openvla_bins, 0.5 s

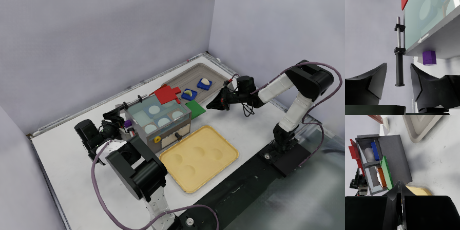R 179 -46 1107, -87 6 49, 42 61 67, 0. L -216 6 933, 49 -57 67, 18 81 55, 50. Camera 903, 0 -65 -76

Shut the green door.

98 139 131 130 129 131 0 128 128 128 128 128 128 144
